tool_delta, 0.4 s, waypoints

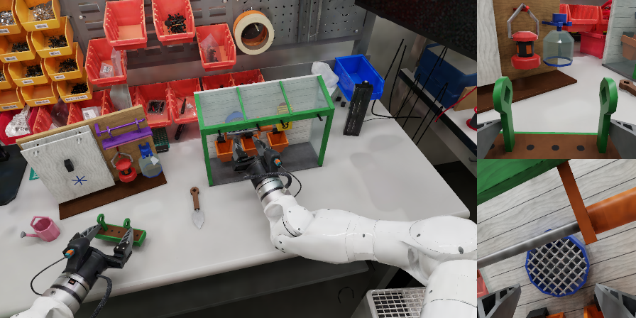R -5 644 673, -36 -14 92, 85 36 39, 57. L -334 712 436, 23 23 95, 97 -4 -23, 77. Camera 774, -3 73 69, 100 3 0

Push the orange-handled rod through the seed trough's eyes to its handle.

R509514481506495523499 L544561536504492495459
